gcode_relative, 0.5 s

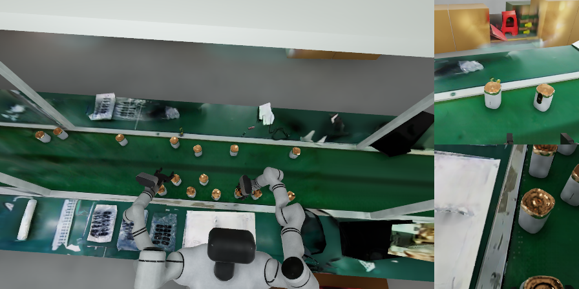R 366 -94 65, -9 42 -90, 98 22 0, 64. L 419 323 192, 78 -22 -59, -26 -97 2, 64. Camera 67 44 1385, 41 1 -91, 7 -100 2

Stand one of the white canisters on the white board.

T1 G91 G1 X-9.6 Y4.2 Z23.0 A-0.4 B0.0 C0.1 S37.3
T2 G91 G1 X-31.2 Y-59.0 Z-20.0 A1.6 B6.7 C-3.4 S64.2
